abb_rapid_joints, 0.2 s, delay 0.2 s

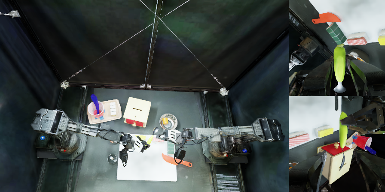R joints 0 -20 37 -5 27 -84, 9 -73 216, 2 71 -71, 0 71 71, 50. L joints -4 -1 30 6 15 116, -22 -3 165, -4 -71 -70, 57 56 -60, 21. Camera -231 81 1219, 44 -5 -90, 2 -100 7
T_ROB_R: MoveAbsJ [-0.2,-20.2,36.7,-5.4,27.5,-83.7], vmax, fine, tool0;
T_ROB_R: g_MoveTo 49.8;
T_ROB_L: MoveAbsJ [-4.1,-1.3,30.3,6.2,14.5,115.6], vmax, fine, tool0;
T_ROB_L: g_MoveTo 20.7;

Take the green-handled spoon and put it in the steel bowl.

T_ROB_R: MoveAbsJ [-1.5,-13.6,34.4,-3.5,23.0,-82.8], vmax, fine, tool0;
T_ROB_R: g_MoveTo 42.0;
T_ROB_L: MoveAbsJ [-4.1,-1.3,30.3,6.2,14.5,115.5], vmax, fine, tool0;
T_ROB_L: g_MoveTo 4.9;
